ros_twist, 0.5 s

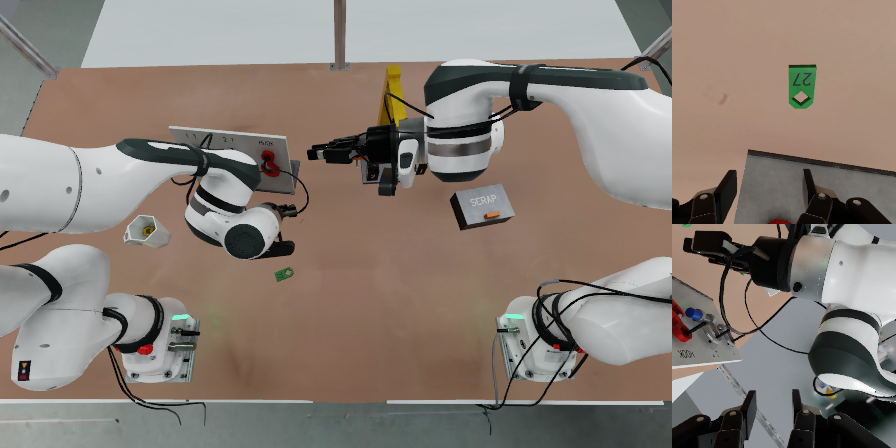R 324 67 378, 6 97 -24, -73 20 65, 34. L 311 204 108, 55 5 -84, -11 99 -1, 58. Camera -53 19 935, 36 1 -93, -1 -100 -1

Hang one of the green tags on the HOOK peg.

right_twist: {linear: {x: 0.000, y: 0.000, z: 0.000}, angular: {x: 0.00, y: 0.00, z: 0.00}}
right_gripper: {position: 0.034}
left_twist: {linear: {x: -0.063, y: 0.036, z: -0.060}, angular: {x: 0.01, y: 0.34, z: 0.05}}
left_gripper: {position: 0.059}
